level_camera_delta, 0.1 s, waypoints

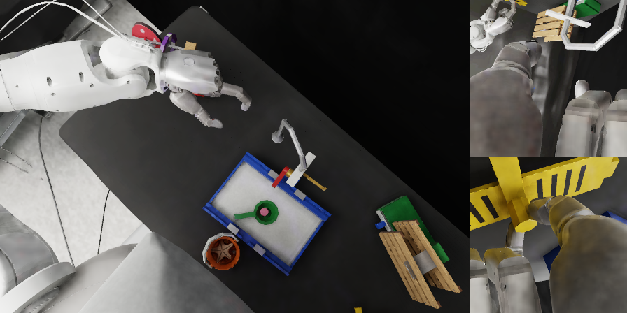R 320 945 -241, -26 94 21, -63 0 -78, 15, tips -39 -88 192, -37 -110 193, -19 -80 96, 0 -82 92, 20 -87 81. L -11 686 239, 53 74 -42, 81 -31 49, 50, tips -48 71 199, -46 131 200, -17 78 100, 1 80 93, 21 83 84. Camera 998, 0 98 21, 100 0 0

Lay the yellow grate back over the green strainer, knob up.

R497489505500500500485t500501500l500500500 L500500500500500500502t500500500i500500500r500500500
